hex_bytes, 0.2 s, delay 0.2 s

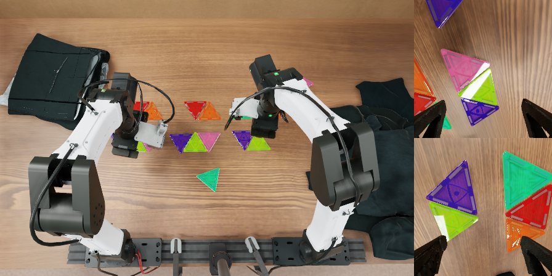R 160 842 334, -2 100 2, 14 -2 99, 85. L -203 836 275, 1 100 -2, -18 -2 -98, 85. Camera 899, 0 95 32, 100 0 0

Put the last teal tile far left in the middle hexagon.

7728CF8037E880D87011A90C82F80A7E77FE88411E
